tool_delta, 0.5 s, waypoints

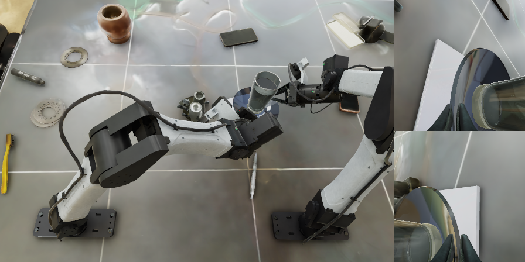R 275 660 470, -78 55 30, 63 72 29, 7. L 158 652 392, 14 56 82, 58 -72 39, 6. Camera 720, 4 89 46, 100 -4 0

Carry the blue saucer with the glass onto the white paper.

R484505521509500492495 L494472519502505501495
